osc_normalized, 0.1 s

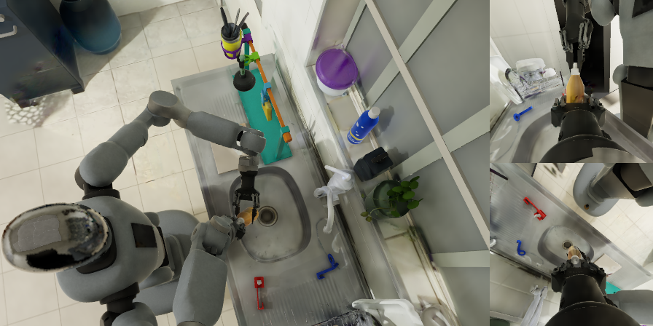R 369 -21 244, 30 20 -93, -59 81 -2, 25. L 392 -13 161, -35 -89 -30, -89 42 -20, 53. Camera 347 -166 1444, 8 28 -96, 96 -29 0

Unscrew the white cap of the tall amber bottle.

[0.000, 0.000, 0.000, -0.064, -0.036, 0.184, 1.00, 0.003, -0.001, 0.001, 0.000, 0.000, 0.000, 0.76]
